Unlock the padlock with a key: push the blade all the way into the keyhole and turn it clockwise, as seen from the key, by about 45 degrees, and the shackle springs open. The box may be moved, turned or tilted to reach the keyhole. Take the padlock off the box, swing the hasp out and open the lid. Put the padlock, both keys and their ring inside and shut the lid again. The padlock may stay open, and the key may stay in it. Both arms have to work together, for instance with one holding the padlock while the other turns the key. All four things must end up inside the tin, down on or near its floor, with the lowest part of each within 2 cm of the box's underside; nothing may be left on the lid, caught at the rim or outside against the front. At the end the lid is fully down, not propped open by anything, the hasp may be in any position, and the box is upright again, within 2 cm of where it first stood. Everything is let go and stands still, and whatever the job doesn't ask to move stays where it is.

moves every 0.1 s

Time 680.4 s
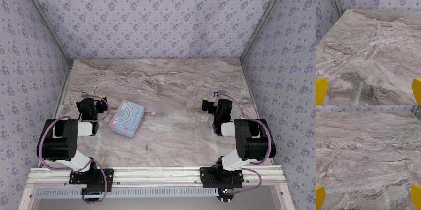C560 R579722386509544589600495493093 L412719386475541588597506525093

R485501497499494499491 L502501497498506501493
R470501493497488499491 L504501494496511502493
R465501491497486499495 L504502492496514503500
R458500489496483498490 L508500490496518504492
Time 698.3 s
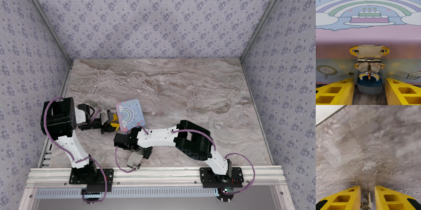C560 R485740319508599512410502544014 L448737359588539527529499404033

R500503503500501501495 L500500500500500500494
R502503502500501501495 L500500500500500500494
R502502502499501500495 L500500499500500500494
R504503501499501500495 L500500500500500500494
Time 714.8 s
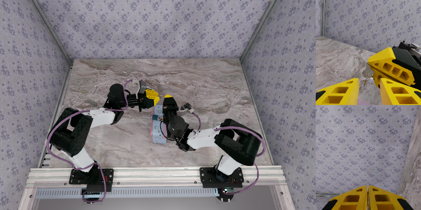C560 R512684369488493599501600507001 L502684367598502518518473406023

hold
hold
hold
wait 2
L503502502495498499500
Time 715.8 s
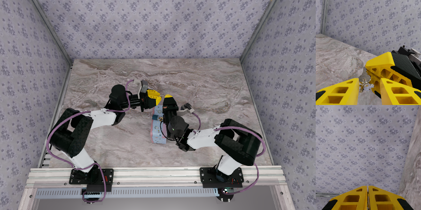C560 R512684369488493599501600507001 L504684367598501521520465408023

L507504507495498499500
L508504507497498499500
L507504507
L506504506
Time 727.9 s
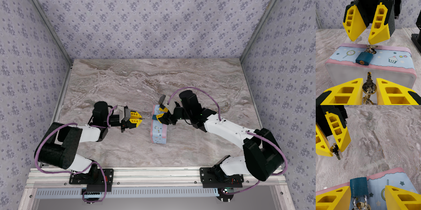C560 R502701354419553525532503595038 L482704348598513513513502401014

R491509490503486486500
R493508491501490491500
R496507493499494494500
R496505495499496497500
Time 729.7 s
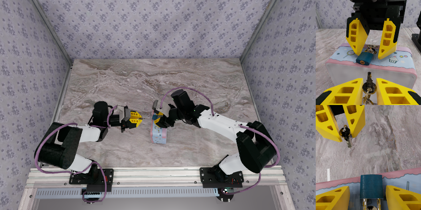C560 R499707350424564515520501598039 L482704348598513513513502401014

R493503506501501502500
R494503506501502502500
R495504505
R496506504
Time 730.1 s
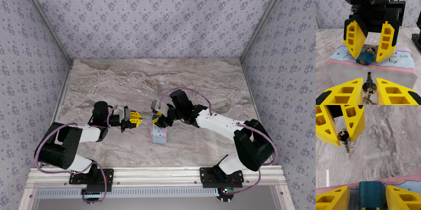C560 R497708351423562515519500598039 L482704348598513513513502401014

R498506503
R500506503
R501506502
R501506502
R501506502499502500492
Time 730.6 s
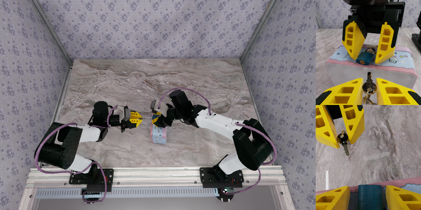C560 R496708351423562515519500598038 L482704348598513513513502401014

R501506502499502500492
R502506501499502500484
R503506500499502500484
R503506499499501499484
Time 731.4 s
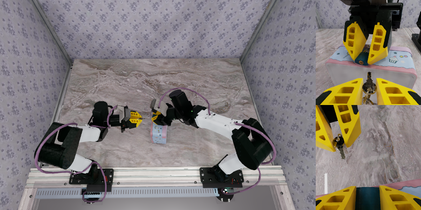C560 R495708352422560517521500598024 L482704348598513513513502401014

R504506498
R504506497
R504506497498500498490
R504506497498500498490
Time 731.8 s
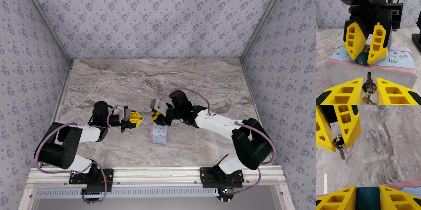C560 R495708352422560517521500598024 L482704348598513513513502401014

R504506497498500498490
R504506497498500498490
R503506497498500498490
R503506497498500498490
R503506497498500497490
R504506497498500497490
R504506497498500498490
R504506497498500498490
R504504497498496500490 L506501500500501500490
R504503497498493502490 L512502500
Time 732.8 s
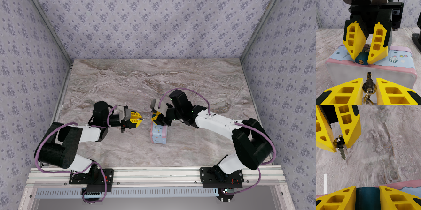C560 R495708352421559517520499598024 L482705348598513514514501401014

R503502496498493503490 L512501500
R502501495498491504490 L513497501
R501501495499490504490 L513495503
R500500495499489505490 L513495503
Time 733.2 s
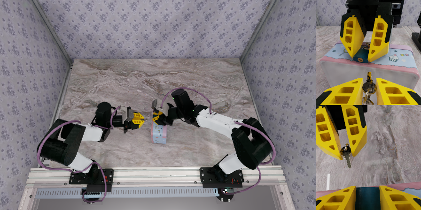C560 R496707352418556511514500599024 L485707347598514513513499401014

R499500496499491504490 L511494504
R498499496500490505490 L508492504503500499490
R498498496500488506490 L506491505503500499490
R498497495500486508490 L505491504503500499490
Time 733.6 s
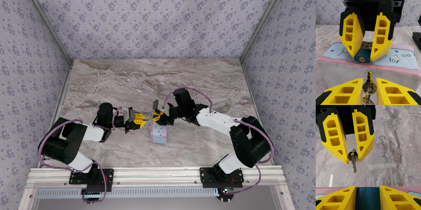C560 R496707351415552504505500600024 L486707348598515513514499401014

R498496495500484509490 L505491504503501498490
R497494495500484509490 L505491503503501498490
R497493496501484509490 L505491503503501498490
R497494497501488507490 L504493503503501499490
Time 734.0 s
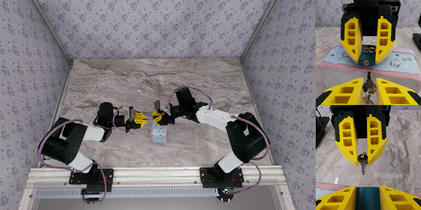C560 R496706349411545492491499600024 L487706348598514513513500401014

R498495499500492504490 L502496502
R498496500500495502490 L500498501
R498496501499497501490
R498496501
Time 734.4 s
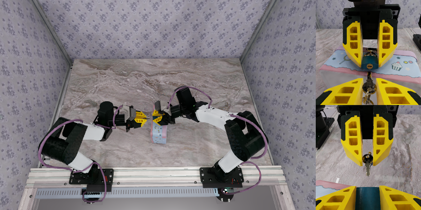C560 R496706349410543489487498599024 L487705349598513513513502401014

R498496501
R498496501
R499496501
R499496502
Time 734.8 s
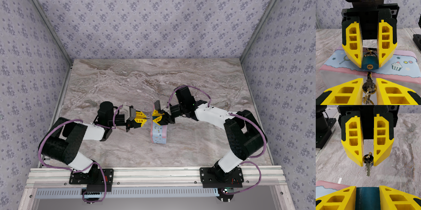C560 R496706349411543487486500599024 L487705349598513513513502401014

R499496502
R499496502
R499496502
R499496501
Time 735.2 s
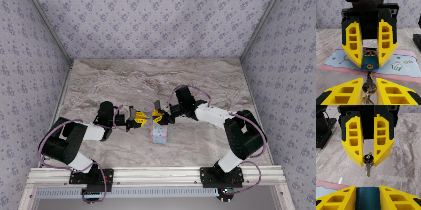C560 R496706349411543487486501599024 L487705349598513513513501401014

R499497501
R499497501
R499497501
R499497501
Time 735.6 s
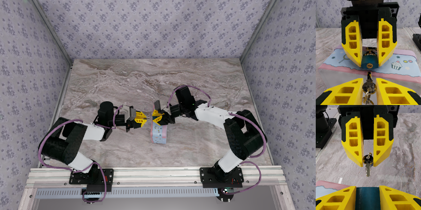C560 R496706349411543487486501599024 L487705348598514513513501401014

R499497501
R499497501
R499497501
R499497501
R499497501
R499497501
R500497501 L503501500
R500497501 L506501500
R499498501 L508501501
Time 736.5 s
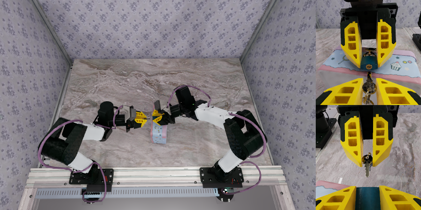C560 R496706349411543487486501599024 L487705348598514513513501401014

R499498501 L510501502
R500498501 L507501503
R500498501 L505501505
R499498501 L503502505
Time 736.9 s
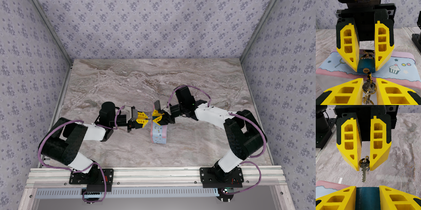C560 R496706349411543487486501599024 L489705348598514512512502401014

R499498501 L503502504
R500498501 L503502504
R499498501 L503502504
R500498501 L502501503
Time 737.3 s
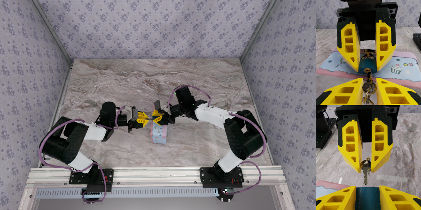C560 R496706349411543487486501599024 L490705348598514512512502401014

R500498501 L501500502
R500498501
R499498500
R499498500
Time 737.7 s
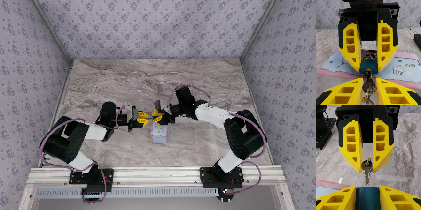C560 R496706349411543487486501599024 L490705349598513513513502401014

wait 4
L501501501
L502501502
L503501502
L503500501
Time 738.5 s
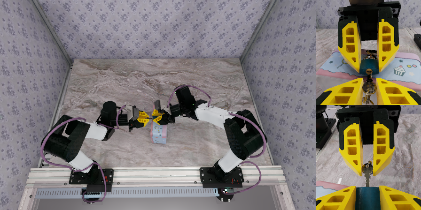C560 R496706349411543487486500599024 L491705349598514513513502401014

L503500501
L503500501
L504501501
L504501501
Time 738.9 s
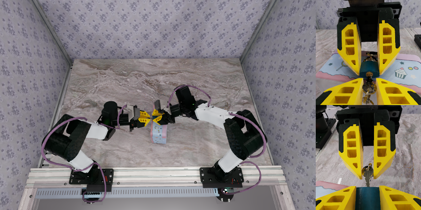C560 R496706349411543487486500599024 L492705349598513513512502401014

L503501500
L502501500
hold
hold
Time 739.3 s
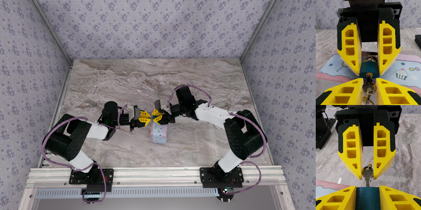C560 R496706350411543488487500599024 L492705350598513513513502401014

hold
hold
hold
hold
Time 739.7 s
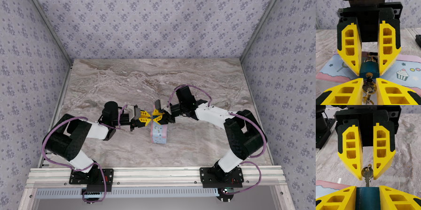C560 R496706350411543488487500599024 L492705350598513513513502401014

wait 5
L502502499
L505502500
L507502500
L508502500
L505502500
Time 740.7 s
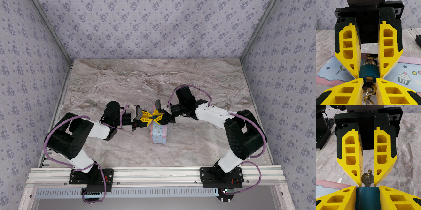C560 R496706350411543488487501599024 L494706350598513513513502401014

L503501500
L502501500
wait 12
L502501499
L503501500
L503501499
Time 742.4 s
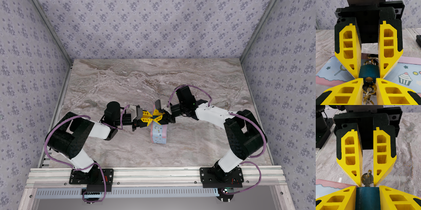C560 R496706350411543488487501599024 L494706350598513513513502401014

L503500499
L502501500507501501490
L501500501515502502490
L501500501523503503490
L501500501528504504490
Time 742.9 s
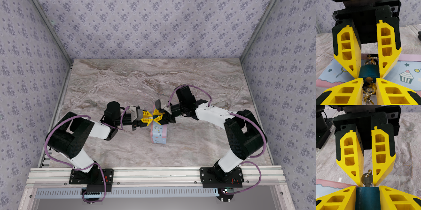C560 R496706350411543488487501599024 L494706350598513513512513402014

L501500501530504504490
L501501501531504504490
L501501501531505504490
R499499499 L501500501531505505490
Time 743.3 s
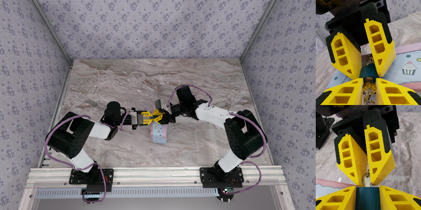C560 R496706350411544489488501599024 L494706350598513514508539408014

R499499499 L501500500531505505490
R498499498 L501501500531505505490
R498499497 L500501499530505505490
R498499497 L500501499530505505490
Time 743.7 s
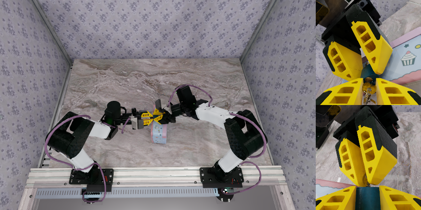C560 R497706351411544489488500599024 L495706351598513514502563422014

R498499497 L500501499530506505490
R498499497 L500501499530506505490
R495499495 L498500498522505504490
R493499493500497501490 L496500497514503503490
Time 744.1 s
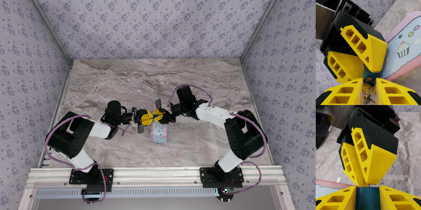C560 R497706351411544490489500599024 L495706351598513513497580441014

R491498493500497501490 L493500497507502502490
R490498493500497501490 L491500496503502502490
R491498493500497501490 L492500496
R492499494499497501490 L494500496
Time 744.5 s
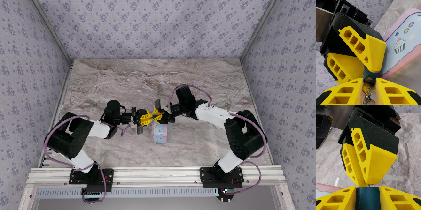C560 R496706351411544490488499599024 L494706351598514513496583444014

R493499494498497501490 L495500497
R494499494498497501490 L495500497
R494499494498497501490 L495500497
R494499494498497501490 L495500497
R494499494498497501490 L495500497
R494499494498497501490 L495500497
R494498494498497501490 L495500497
R494498494498497502490 L495500497
R494498494498497502490 L495500497
R494498494498497502490 L495500497
R494498494498497502490 L495500497
R494498494498497502490 L495500497500501501516
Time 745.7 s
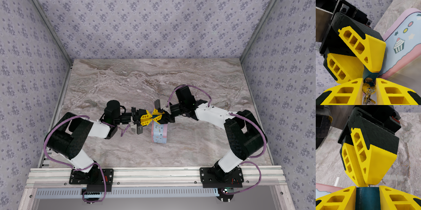C560 R496706351411544490488499599024 L494706351598514513495583444015

R494498494498497502490 L495500497500501501516
R494499494498497501490 L495499497500501501513
R496500493498497501490 L496497499
R496500494498497501490 L496497499
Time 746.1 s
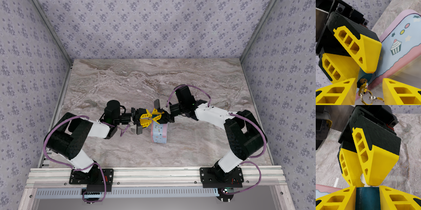C560 R495705351411544491489499599024 L493707351598515512494582443028

R497500494498497501490 L497497499
R497500494498497501490 L490496498
R497501494498497501490 L484495498
R497501494498497501490 L480494498500499501500
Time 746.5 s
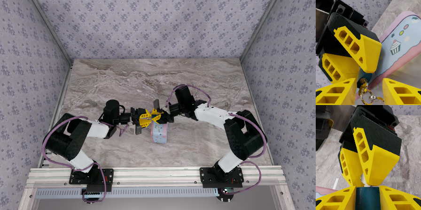C560 R494704350410543490488497599024 L492706350598515510494582443029

R499502495498498500490 L479494497498498502500
R504506497498493496490 L480496499493496504500
R509509500501489493490 L481498501488495506500
R513513505503487490490 L484499501482494508500
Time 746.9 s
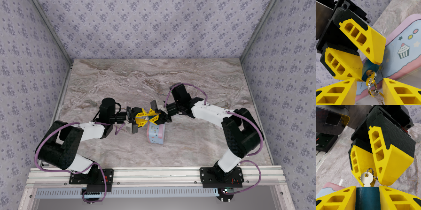C560 R491702348411541479475496597024 L488703350598518512493578438029

R517514503505484488490 L487497503479493510500
R520514498505482488490 L489496504477492511500
R523514494505481489490 L489497504475491512500
R525513488504480489490 L488499503473490512500
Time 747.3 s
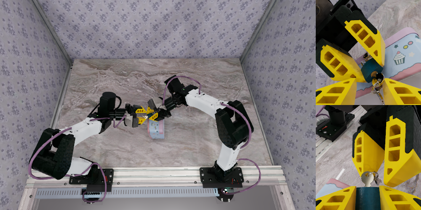C560 R490701350418547467457487589024 L487701352595530513490564424029

R525513484503479489490 L487498503473489512500
R527513482501480488490 L487496503473489512500
R529513480500482488490 L487494503473489511500
R531513479498484487490 L488492502473489511500
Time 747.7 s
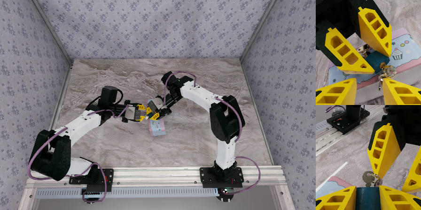C560 R491700348426551456440479577024 L485698354589543512491544411029

R532513480498486487490 L487494501472489511500
R532512485497490487490 L486500499470489512500
R533513488497493487490 L486504498468489512500
R530516491495497487490 L486506497467488513500
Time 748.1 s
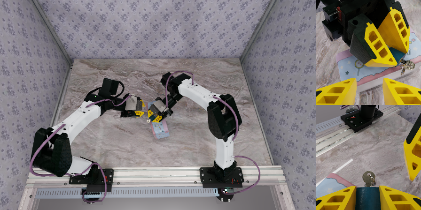C560 R494701345432553450431477569024 L484695356584554509495524403029

R528519493495499488490 L485504497468488513500
R525518495494500488490 L487504495475491509500
R525517494493501487490 L488506493482494506500
R527517492493501487490 L489508492488495503500
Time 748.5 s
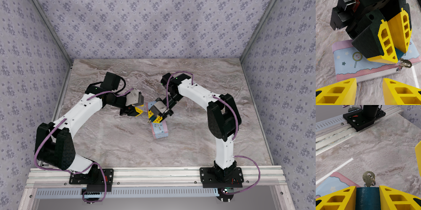C560 R494701345432554450430475567024 L483694356579562503500506400029

R530517490492502487490 L491506495491496502500
R532516488492502487490 L493503498494497501500
R534516487492502487490 L493503498494497501500
R534512492493502488490 L494502499496497500500
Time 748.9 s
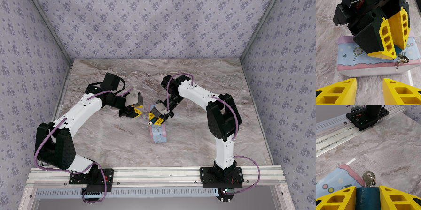C560 R495704344433554448429477567024 L482695355578563502502501400029

R534508496494502488490 L496501500497498500500
R535507499494502488490
R535507499493502488490
R534506499493502488490
